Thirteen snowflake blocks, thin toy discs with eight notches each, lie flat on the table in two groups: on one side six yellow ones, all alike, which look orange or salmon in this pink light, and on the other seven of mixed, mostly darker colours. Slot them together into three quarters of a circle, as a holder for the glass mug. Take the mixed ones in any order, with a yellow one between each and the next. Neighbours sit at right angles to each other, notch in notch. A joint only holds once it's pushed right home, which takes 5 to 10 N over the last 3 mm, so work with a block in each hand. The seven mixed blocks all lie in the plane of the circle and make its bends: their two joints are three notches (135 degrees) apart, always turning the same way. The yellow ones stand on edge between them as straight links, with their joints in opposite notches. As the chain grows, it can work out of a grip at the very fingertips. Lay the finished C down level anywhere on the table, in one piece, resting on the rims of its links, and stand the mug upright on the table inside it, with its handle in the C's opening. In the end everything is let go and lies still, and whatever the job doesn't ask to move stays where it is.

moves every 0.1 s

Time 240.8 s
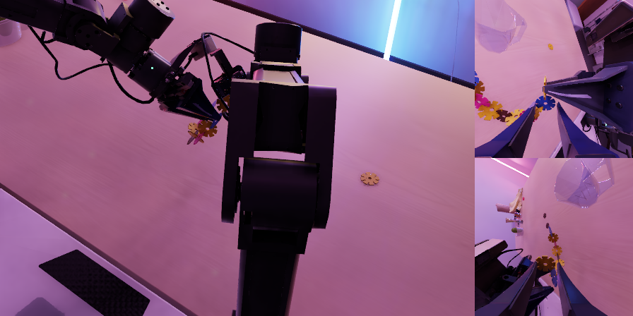C541 R491638440464558573550578462031 L486643435576563484535439429031

R497504497
R499502498
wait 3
R501501500
R503501501
R502501500
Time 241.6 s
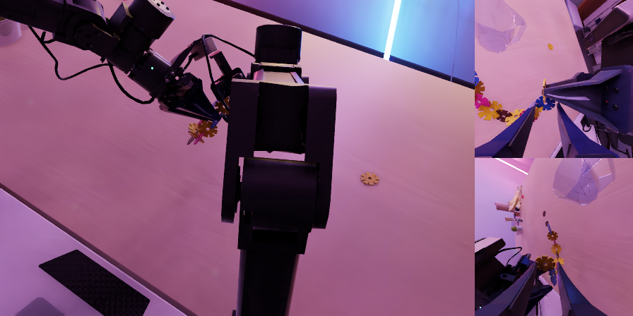C541 R491639439463558572549578462031 L486643435576563484535439429031

R502501500
R501501501
R501501501
R500501500
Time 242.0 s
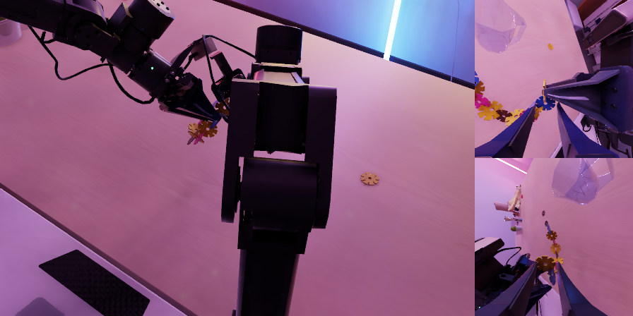C541 R491639439463559572549578461031 L486643435576563484535439429031

R499502499
hold
hold
hold
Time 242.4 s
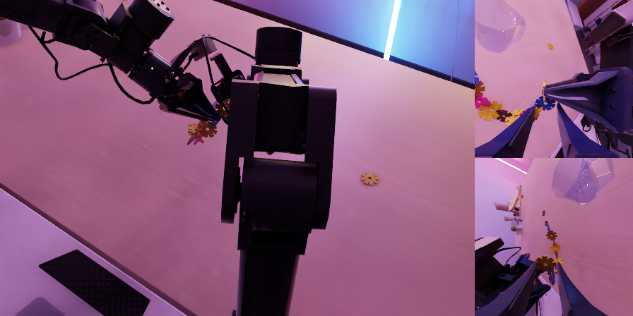C541 R491639439463558572549578462031 L486643435576563484535439429031

hold
hold
hold
hold
R497504497498499499490 L503496504500499499490
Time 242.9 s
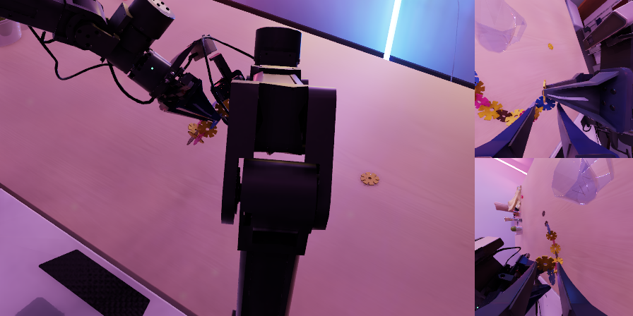C541 R491639439463558572550578462031 L486643435576563483535439429031

R495507493497499500490 L505493507501499498490
R493511491495498501490 L507489509502498496490
R491514489494497502490 L509485511503497494490
R491513490494497502490 L509485512504497494490
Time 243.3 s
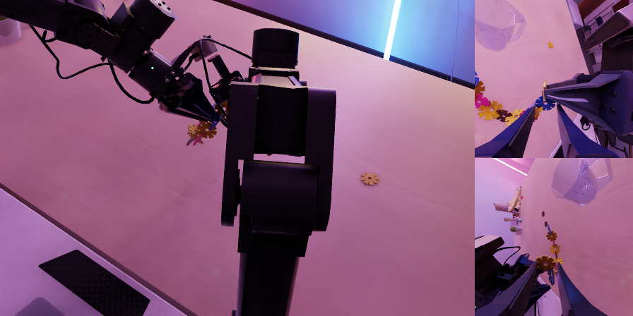C541 R490640439464558573550578462031 L486643435575564482535439429031

R492513490493497502490 L509485511504497494490
R492512490493497502490 L509485511504497494490
R492512489493497502490 L509485511504497494490
R492512489493497502490 L509485511504497494490
R492512490493497502490 L509485511504497494490
R493512490494497502490 L509486510504497494490
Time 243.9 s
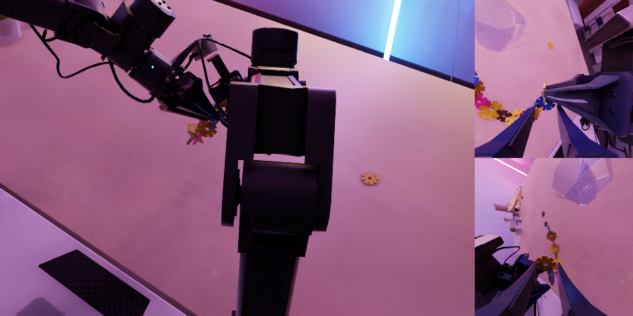C541 R490639439465558573550578462031 L486643435575564482535439429031

R493511490494497502490 L508487510503497495490
R492512490494497503490 L508489509503498495490
R492513489493497503490 L507490507503498495490
R492514488493497503490 L506491506503498496490
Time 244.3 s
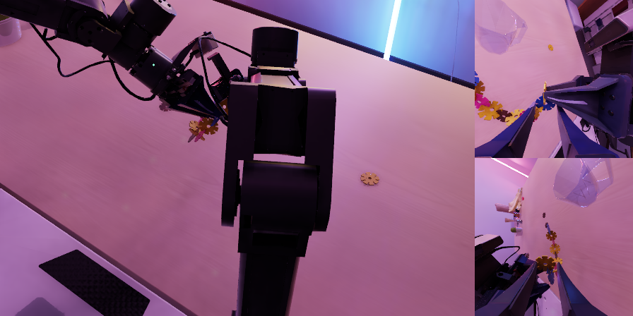C541 R491639439465558574551578463031 L487642436576563483536439429031

R492514488493497503490 L506491506502498496490
R492514488493497503490 L506491506502498496490
R492514488493496503490 L506491506502498496490
R492514488493496503490 L506491506502498496490
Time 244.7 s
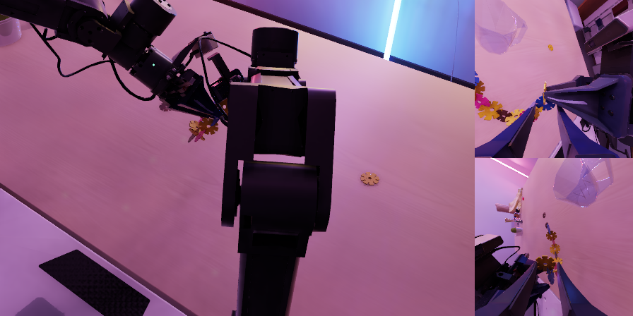C541 R491639439465558574550578463031 L487642436576563483535439429031

R491513488493496503490 L506491506502498496490
R499501498497498501490 L498505495500500501490
R507488507502501500490 L490518486497503505490
R505489507 L488519485497503506490
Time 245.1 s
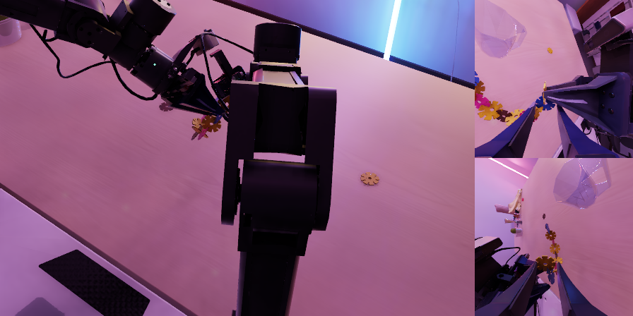C541 R492638440466558574550577462031 L488641436578561485534439428031

R503492506503500500490 L486521484495504508490
R503492505504500500490 L486521484495504509490
R503492505504500500490 L486520484494504509490
R502494504503500501490 L487519485495504508490
R501495503 L488517486495503507490
R500498502502499501490 L489515488495503506490
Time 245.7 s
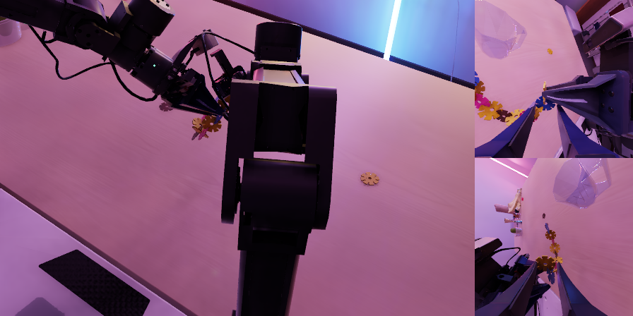C541 R492638440465559573550577462031 L488642436578561486534440428031

R498500500500499501490 L491512490496503505490
R498501499 L492510491496502505490
R497503497499499501490 L493508492497502504490
R496504497 L493508493497502504490
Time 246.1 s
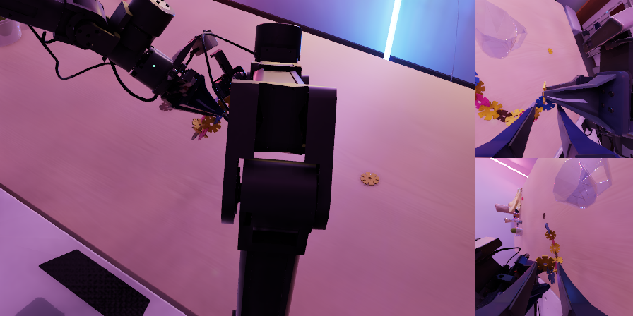C541 R492638440465558573550578462031 L488642436578561486535440428031

R496504496 L494507494497502504490
R496503496 L494507494497502504490
R497503497 L495507494497502504490
R497503497 L495507494497502503490
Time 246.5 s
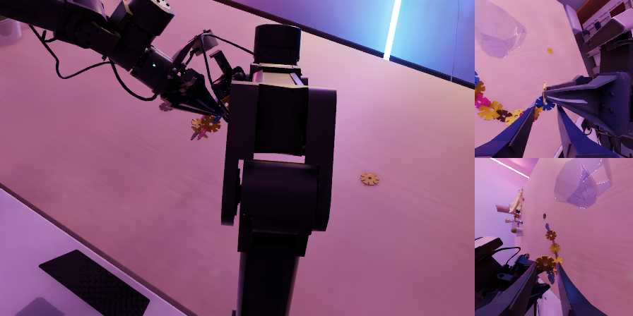C541 R491638440465558574550578463031 L487642436577562486535440428031

R497504497 L495508494497502503490
R496504497498498501490 L495508494497502503490
R497504497 L495508494497502503490
R497503497 L495507494498502503490
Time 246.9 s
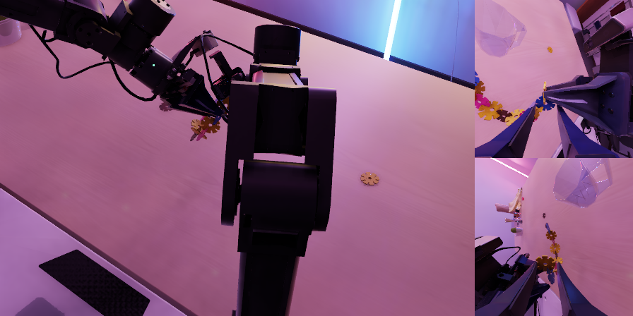C541 R491638439465558573550578462031 L487642436577562484535439429031

R497502498 L496506495498501503490
R498501499 L497505497
L498504498
L498503498
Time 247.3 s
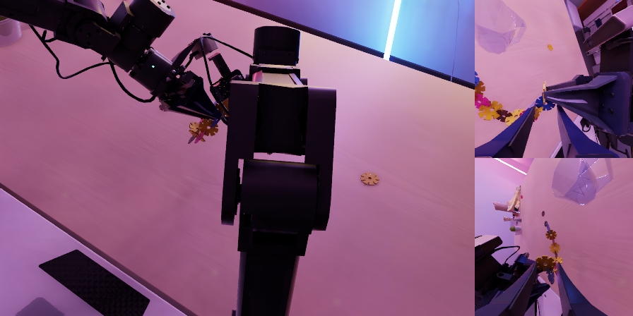C541 R491639439464559572550578462031 L487643435576563483535439429031

L498502499
L499502499
R500498501
R501498501
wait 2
R501498501
L499501500500500500515
L499501500500500500515
L500500500500500500513
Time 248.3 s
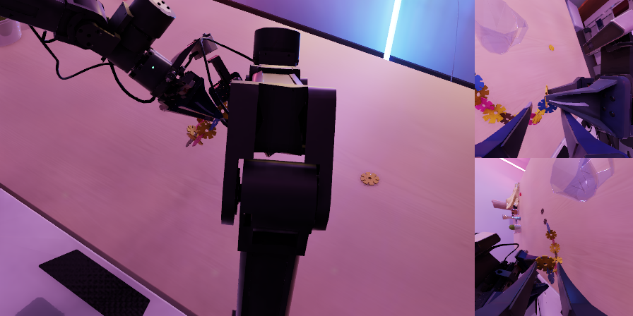C541 R490640438462560571550577461031 L486643436576563485536440429043

R503497504 L499500497
R502497503 L500499496
R502497503 L500500497
R502498503 L500500497
R502498503 L492493499
R502498503 L484487500
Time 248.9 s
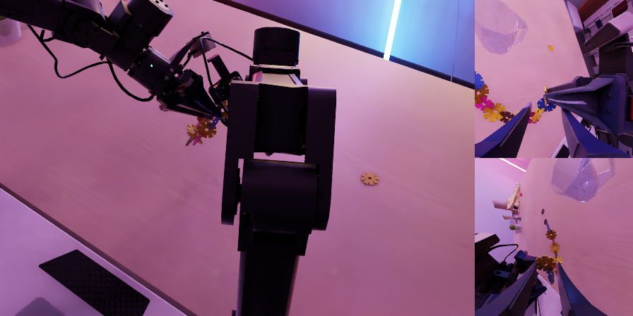C541 R490639438462559571550578462031 L485641436577562484535439429045

R502499502 L477492510499499505500
R502500501 L475502520499497511500
R502500501 L475515531499494518500
R503499501 L475523534499493522500
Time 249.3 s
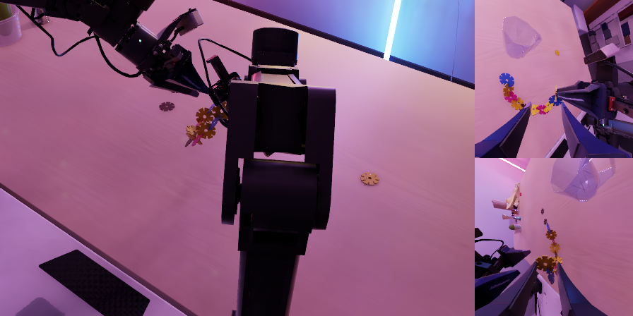C541 R490640438462560571550577462031 L480637446573568489544442431045

R503498502 L473532535498493526500
R503498502 L472533534497493526500
R503498502 L472530534497493526500
R502498502 L471529533497493526500
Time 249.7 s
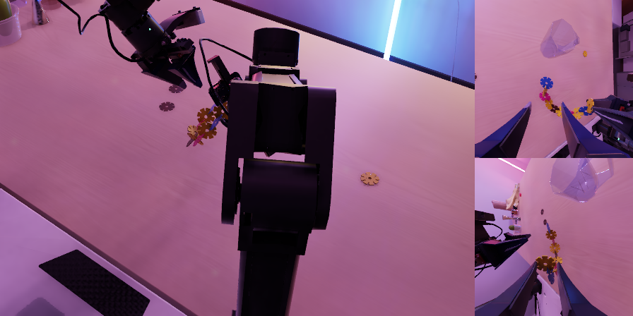C541 R490640438463560571550577461031 L474644462554584496564456437045

R501498502 L470529533496493526500
R501498501 L470528532496493526500
L470527531496493525500
L469526530496493525500
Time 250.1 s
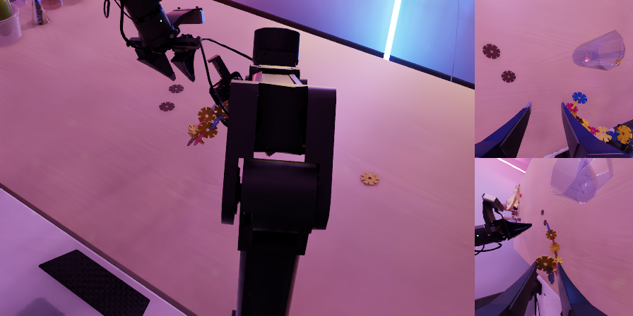C541 R490640438463560571550577461031 L468651478533594501579473445045

L469526530495493526500
L469525530495493526500
L470528525495494524500
L471531520495495522500
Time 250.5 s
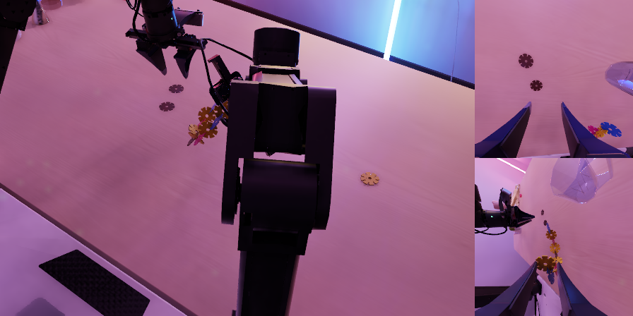C541 R490640438463559572550577461031 L463659493510599502588492454045

L477534506495497516500
L482535496495499511500
L487523491495500507500
L489513491496500505500
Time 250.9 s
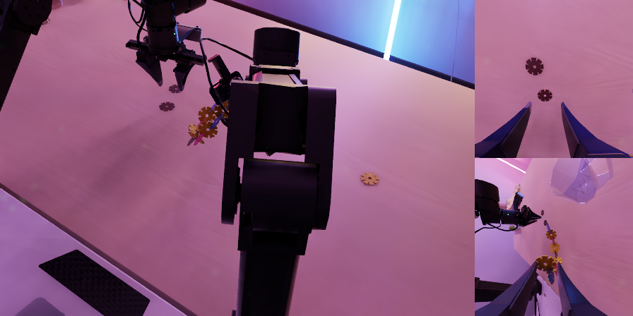C541 R490640438463559572550577462031 L460668496503600501590498456045

L489506491496500505500
L489504490496501505500
L489503490496501505500
L489503490496500505500
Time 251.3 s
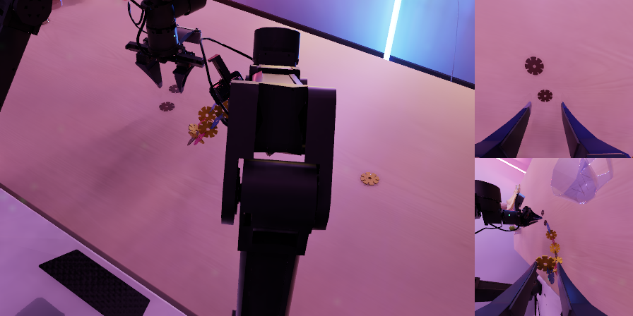C541 R490640438463559572550577462031 L459669495502600500590498456045

L490502492496500505500
L494501495498500503500
L497501498
L499501499
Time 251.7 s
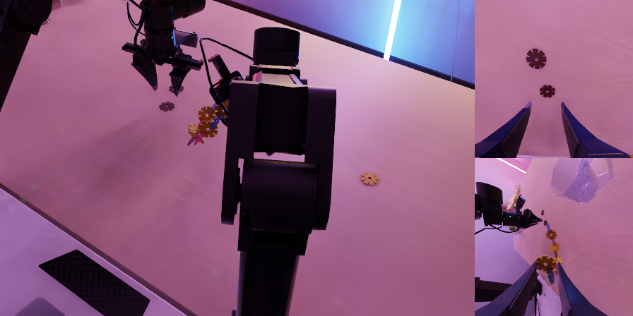C541 R490640438463559572550577462031 L457669493499600498590500456045

hold
hold
L500510500
L500520499
L500519500
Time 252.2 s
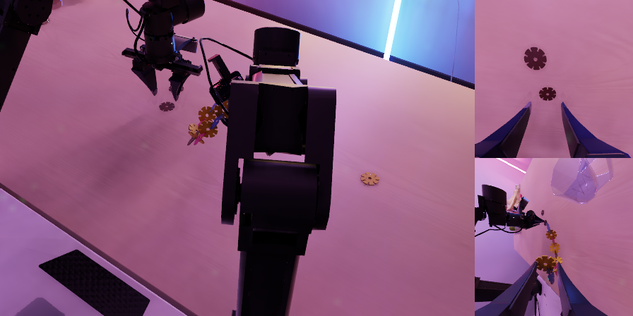C541 R490640438463559572550577462031 L457673493498600498590500456045

L501515501
L502510501
L501510501
L500510500
